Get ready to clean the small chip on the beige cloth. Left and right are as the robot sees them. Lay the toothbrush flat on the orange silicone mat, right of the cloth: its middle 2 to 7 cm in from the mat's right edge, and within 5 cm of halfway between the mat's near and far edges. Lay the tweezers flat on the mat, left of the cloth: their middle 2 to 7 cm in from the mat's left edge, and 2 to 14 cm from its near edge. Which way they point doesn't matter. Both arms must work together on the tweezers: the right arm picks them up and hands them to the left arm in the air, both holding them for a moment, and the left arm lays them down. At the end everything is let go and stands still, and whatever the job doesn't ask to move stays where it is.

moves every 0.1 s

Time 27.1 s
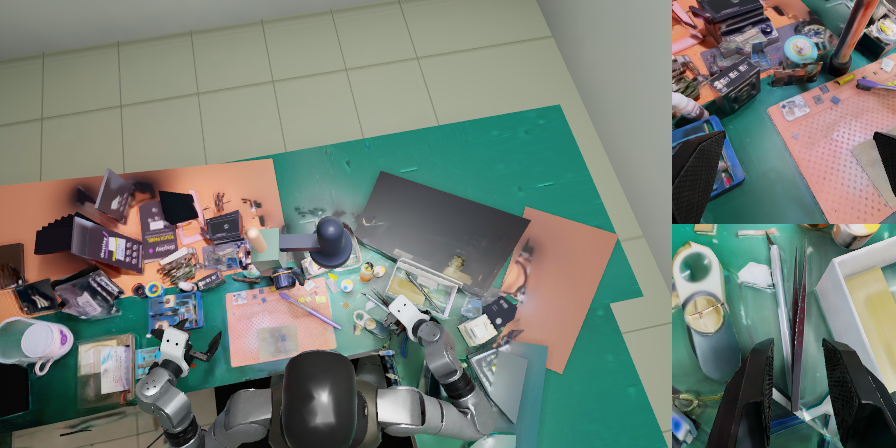C572 R540771275462581545570493571026e574736217 L427747263530557577594493468082e431744199

R508498505502503498500
R508498504502503498500
R508498504501502498500
R507498504
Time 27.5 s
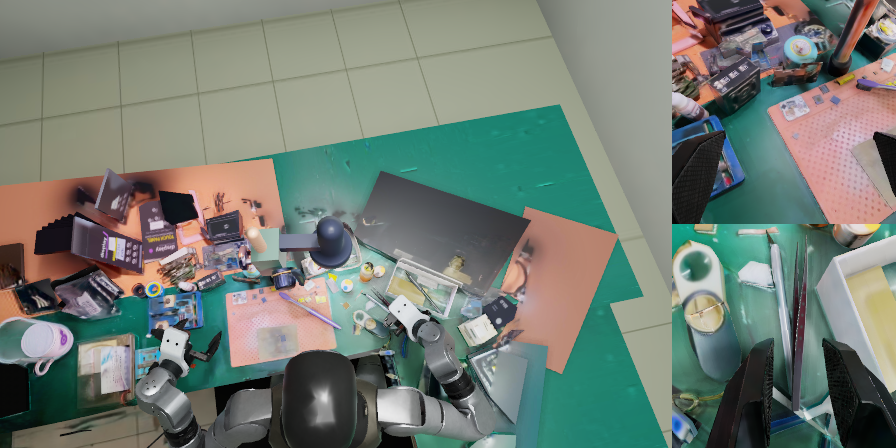C572 R540771275463581545570493571026e574736217 L427747263530557577594493468082e431744199

R507497504
R507498504501503499500
R508498504501503499500
R507497505502502499500
R507497505502502499500
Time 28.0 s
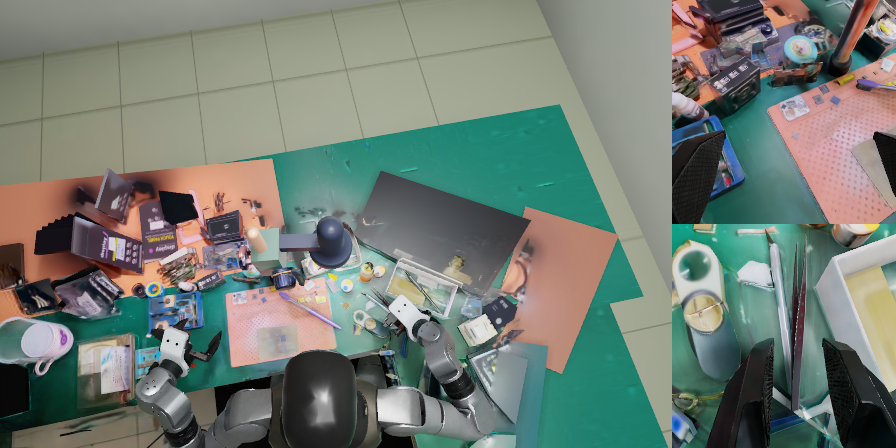C572 R540771275463581545570493571026e574736217 L427747263530557577594493468082e431744199

R508497505502502498500
R508498505501503498500
R508498505501503498500
R507501506501503498489
